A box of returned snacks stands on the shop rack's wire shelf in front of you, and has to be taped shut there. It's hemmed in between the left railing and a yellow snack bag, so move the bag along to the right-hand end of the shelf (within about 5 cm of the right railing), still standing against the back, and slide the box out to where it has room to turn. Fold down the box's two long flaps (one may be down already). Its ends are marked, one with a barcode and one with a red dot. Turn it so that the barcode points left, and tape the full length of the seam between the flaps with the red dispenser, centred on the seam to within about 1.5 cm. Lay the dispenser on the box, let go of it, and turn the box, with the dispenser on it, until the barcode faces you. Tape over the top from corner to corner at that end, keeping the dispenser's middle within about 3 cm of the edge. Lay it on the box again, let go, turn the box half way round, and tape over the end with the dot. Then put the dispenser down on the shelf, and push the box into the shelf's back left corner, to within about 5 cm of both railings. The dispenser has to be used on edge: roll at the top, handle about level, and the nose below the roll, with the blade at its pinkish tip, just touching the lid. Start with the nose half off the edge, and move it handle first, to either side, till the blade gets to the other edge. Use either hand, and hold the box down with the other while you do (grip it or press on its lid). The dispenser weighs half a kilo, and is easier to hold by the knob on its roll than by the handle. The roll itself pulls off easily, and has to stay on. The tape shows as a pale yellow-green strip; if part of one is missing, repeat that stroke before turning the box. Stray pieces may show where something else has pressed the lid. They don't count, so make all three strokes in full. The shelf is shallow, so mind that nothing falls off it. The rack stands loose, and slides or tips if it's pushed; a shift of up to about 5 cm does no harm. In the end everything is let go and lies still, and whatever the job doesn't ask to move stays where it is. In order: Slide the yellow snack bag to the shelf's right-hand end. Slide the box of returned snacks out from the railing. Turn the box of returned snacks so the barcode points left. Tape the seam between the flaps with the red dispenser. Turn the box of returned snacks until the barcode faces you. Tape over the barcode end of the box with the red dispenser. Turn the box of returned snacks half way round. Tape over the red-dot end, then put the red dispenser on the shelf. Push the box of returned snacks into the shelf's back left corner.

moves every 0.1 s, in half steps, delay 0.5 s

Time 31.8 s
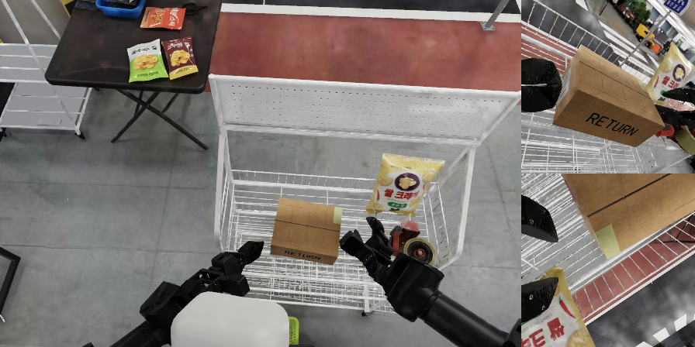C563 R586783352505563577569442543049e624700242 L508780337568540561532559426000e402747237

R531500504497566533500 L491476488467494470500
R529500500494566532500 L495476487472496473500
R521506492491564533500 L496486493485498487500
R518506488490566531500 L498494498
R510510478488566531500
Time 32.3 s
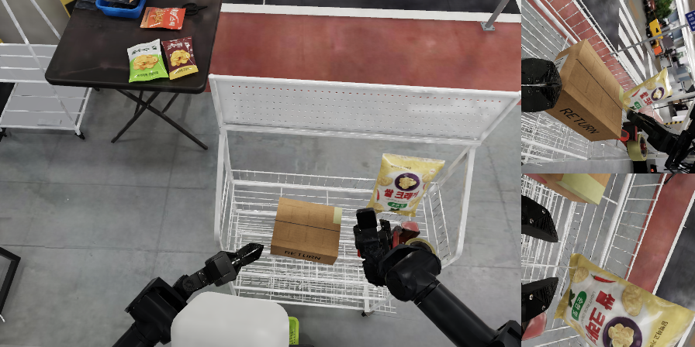C563 R594781354528570566595470492049e619712244 L508773332578536551549516414000e404748230

R502512473488566531500
R501512467487568527500
R500512459487568523500e551394557
R507512447491570516500e537406547
R511510445495568513500
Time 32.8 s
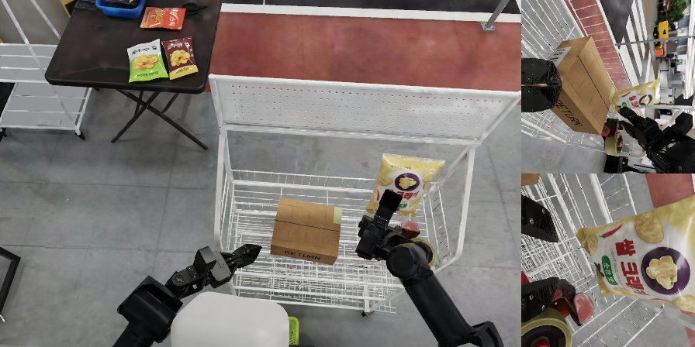C563 R600783350539584538578492438049e613722250 L507771330581533548551500414000e407749226

R512506452499554506500
R519500463504542499500
R508502478502520500500
R498504492
R496502499
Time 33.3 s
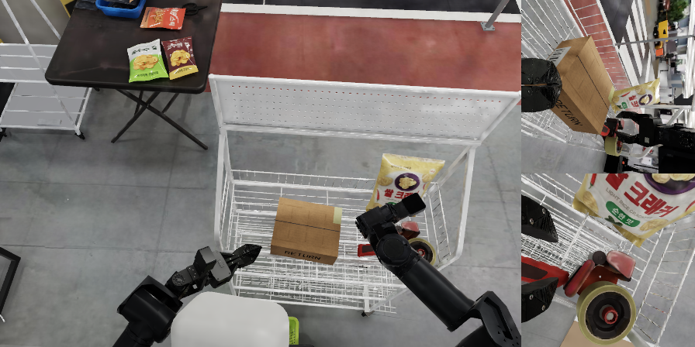C563 R601786340534594507526498404049e616711259 L507770330581533548551500414000e407749227

hold
R498502498
R498502498
hold
hold
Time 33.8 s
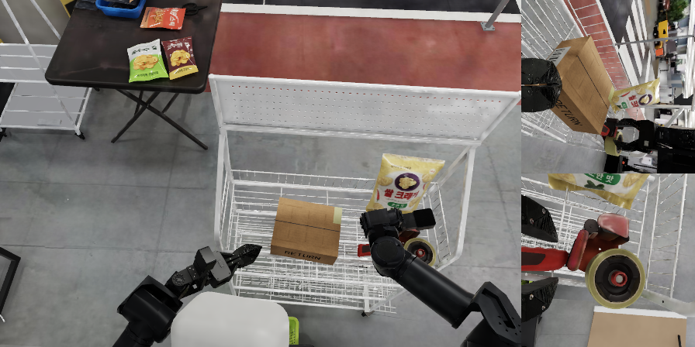C563 R603786335534594503508500400049e617707261 L507770330581533548551500414000e407749227

hold
R504522499
R508542500
R507536492498500500500
R509530494
R512530499e501492506
R514532497e500492508
R513514501
R510512500
R506514501
R506518499
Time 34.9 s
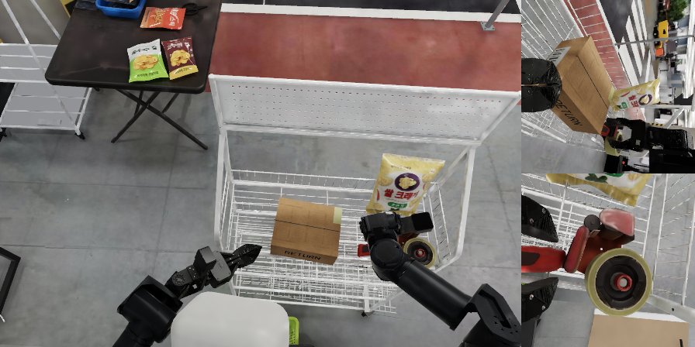C563 R604794335533594503509500400049e616709261 L507770330581533548551500414000e407749227

R505518497
R507516496e501492506
R506516499e500490508
R511508502
R506504501
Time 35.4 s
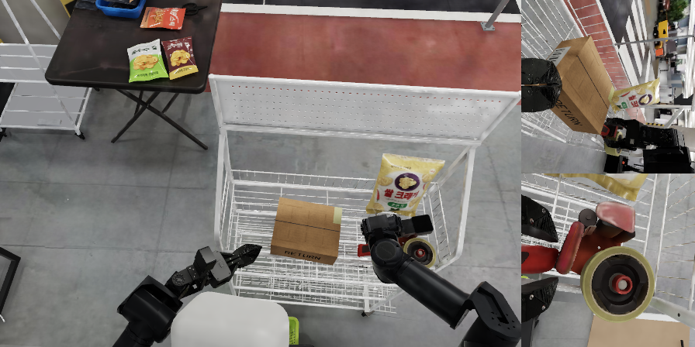C563 R606798336534594504509501400049e616708262 L507770330581533548551500414000e407749227

hold
hold
hold
R502502500500500500460
R502502500500500500460
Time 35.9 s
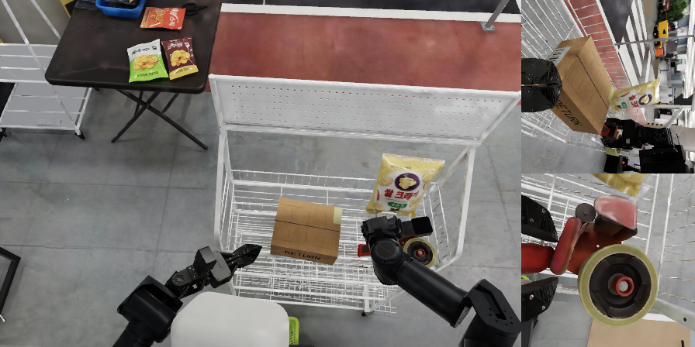C563 R607800336534594503509500400049e616707263 L507770330581533548551500414000e407749227

R502500498498500500460
R502500498498500500471
R502500498500500500471
R502500498500500500471
hold
hold
